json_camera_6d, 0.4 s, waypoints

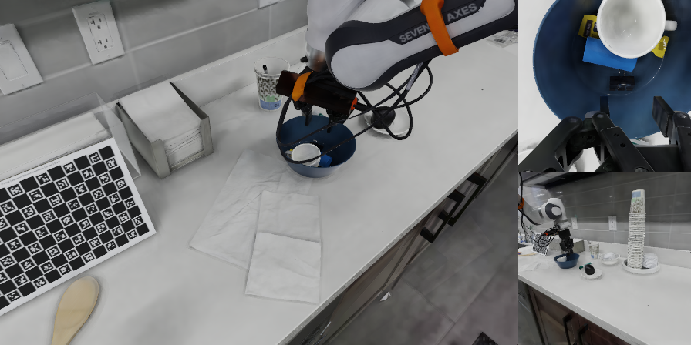R 134 -109 778, 5 57 82, -90 -34 29, 47. Camera 592, 1 -67 -74
{"arm": {"position": [0.134, -0.109, 0.778], "rotation": [-0.440, 0.748, -0.497, -0.897, -0.335, 0.289], "gripper": 0.047}}

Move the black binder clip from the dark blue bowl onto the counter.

{"arm": {"position": [0.137, -0.068, 0.835], "rotation": [-0.434, 0.746, -0.504, -0.900, -0.329, 0.287], "gripper": 0.047}}
